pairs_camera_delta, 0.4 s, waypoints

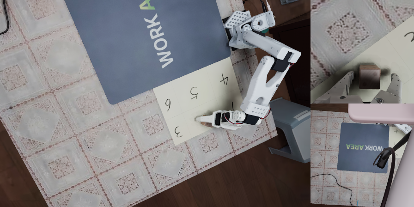R 171 57 667, -30 15 94, -94 -22 -26, 55. Camera 622, 22 14 -97

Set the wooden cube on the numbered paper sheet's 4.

position x=-4 y=+0 z=+2 rotation rx=+12.5 ry=+2.4 rz=+2.5 grip=-36
